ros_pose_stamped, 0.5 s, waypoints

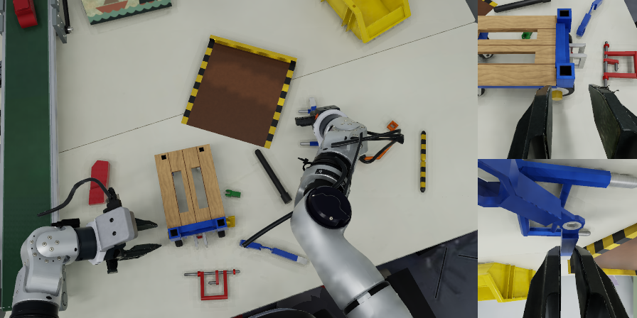R 418 -238 35, 60 -7 -80, 15 99 2, 9. L 285 113 97, -5 -81 -58, -100 6 0, 29. Camera 78 37 947, 32 -11 -94, -33 -94 0
right_pose: {position: {x: 0.4184, y: -0.2383, z: 0.0346}, orientation: {x: 0.074, y: 0.945, z: -0.012, w: 0.319}}
right_gripper: {position: 0.0092}
left_pose: {position: {x: 0.2847, y: 0.1131, z: 0.0974}, orientation: {x: 0.609, y: -0.647, z: 0.313, w: 0.336}}
left_gripper: {position: 0.0288}

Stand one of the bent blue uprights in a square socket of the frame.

right_pose: {position: {x: 0.4196, y: -0.2413, z: 0.0541}, orientation: {x: 0.067, y: 0.944, z: -0.017, w: 0.322}}
right_gripper: {position: 0.0000}
left_pose: {position: {x: 0.2846, y: 0.1130, z: 0.0972}, orientation: {x: 0.609, y: -0.647, z: 0.313, w: 0.337}}
left_gripper: {position: 0.0298}
